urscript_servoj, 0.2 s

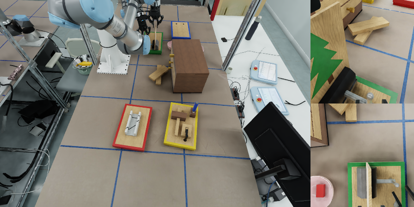R joints 21 -10 75 -112 103 -193, 355 211 255, 2 1 -100, -100 4 -2, 31. L joints -11 -81 -113 -164 -84 -17, 265 232 124, 29 -65 -71, -91 -41 0, 36. Camera 415 -1131 1006, -2 57 -82, 100 5 1
servoj([0.3646, -0.1769, 1.3005, -1.9461, 1.7957, -3.3626]) # right
rq_move(166) # right
servoj([-0.1946, -1.4201, -1.9675, -2.8667, -1.4602, -0.2912]) # left
rq_move(150) # left

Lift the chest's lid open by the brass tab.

servoj([0.3770, -0.2039, 1.3357, -1.9495, 1.7960, -3.2123]) # right
rq_move(168) # right
rq_move(149) # left
